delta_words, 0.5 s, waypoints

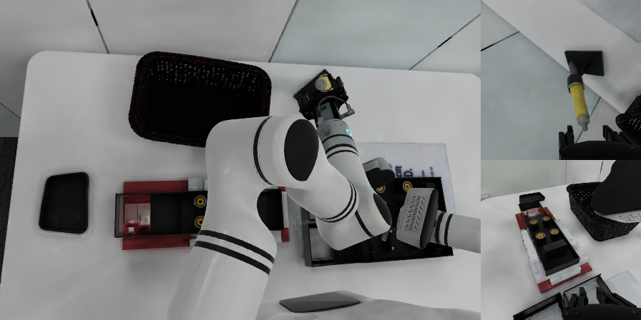R 306 749 79, -66 71 25, 36 0 93, 16. L 248 656 302, 6 55 83, -77 56 -31, 45. Camera 858, 13 97 22, 99 -14 0

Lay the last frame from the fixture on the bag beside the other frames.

R right 0 open 1 L left 74 down 1 near 17 tipnear 6 ccw 28 tipright 19 open 1
